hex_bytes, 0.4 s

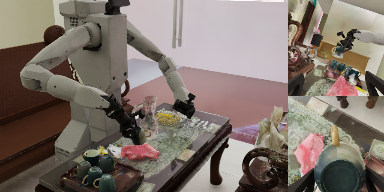R -39 682 1345, 53 81 26, 5 28 -96, 70. L 221 707 1717, -37 -38 -85, -80 -34 50, 88. Camera 912, 0 34 94, 100 0 0

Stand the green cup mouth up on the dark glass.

9855C99219C69458DEAE2800800800800800800001
